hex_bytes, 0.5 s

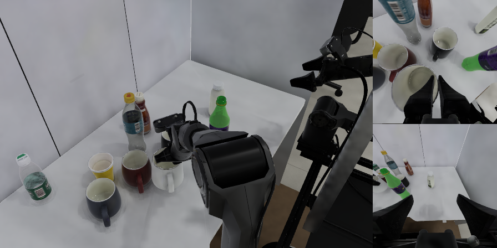R 349 488 769, -72 47 51, 57 -1 82, 100. L -22 634 567, -12 87 48, 92 -8 38, 10. Camera 754, 0 67 74, 100 0 0

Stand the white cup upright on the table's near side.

7C87D798B8008008000006FF8AF7157D57FE894FFF
